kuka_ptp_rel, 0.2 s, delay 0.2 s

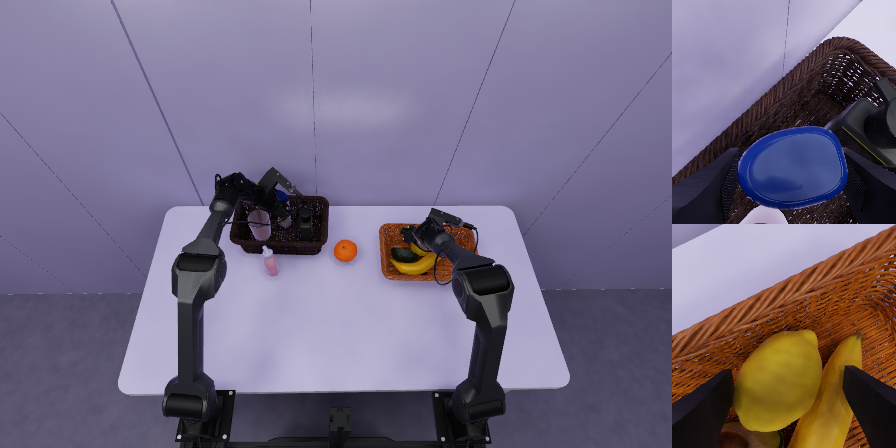R joints 10 119 -78 -33 34 60, 472 -285 59, 42 -21 -89, -44 -90 0, 82. L joints -6 138 -123 -30 56 52, 564 166 126, 38 -41 -83, -73 -69 0, 70. Camera -135 17 1057, 56 -2 -83, 0 -100 2

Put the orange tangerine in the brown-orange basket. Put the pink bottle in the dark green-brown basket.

R: PTP_REL {A1 0.24, A2 -1.72, A3 -1.96, A4 2.34, A5 3.30, A6 -2.96}
R: GRIP(83.0)
L: PTP_REL {A1 0.37, A2 -3.41, A3 -0.99, A4 1.87, A5 3.76, A6 -0.67}
L: GRIP(71.0)
